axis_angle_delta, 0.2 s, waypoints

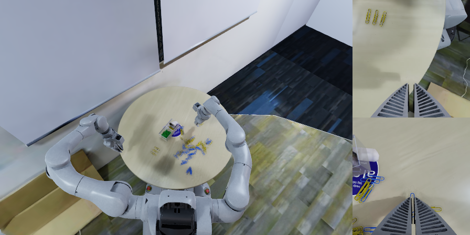R 679 -124 38, 22 18 -96, 64 -76 0, 4. L 419 396 75, -5 -17 -98, -94 34 -1, 9. Camera -142 0 1317, 56 2 -83, 4 -100 0

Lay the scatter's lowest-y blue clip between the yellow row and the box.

right position: 0.1 0.0 0.3; rotation: 0.68 -0.37 -0.64 0.2; gripper: 0.4
left position: 0.0 0.0 0.0; gripper: 1.0
